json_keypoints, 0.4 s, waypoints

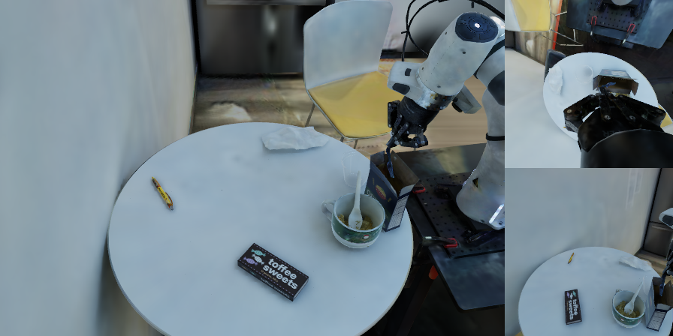R 373 44 219, 10 -27 -96, -21 93 -29, 1. Camera 847 787 922, -14 -71 -69, -98 18 1
{"arm": {"points": [360.4, 76.6, 333.4, 374.8, 34.6, 221.5, 370.4, 53.9, 215.6]}}

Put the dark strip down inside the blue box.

{"arm": {"points": [361.1, 77.7, 276.2, 377.6, 35.4, 164.7, 373.8, 54.3, 158.8]}}
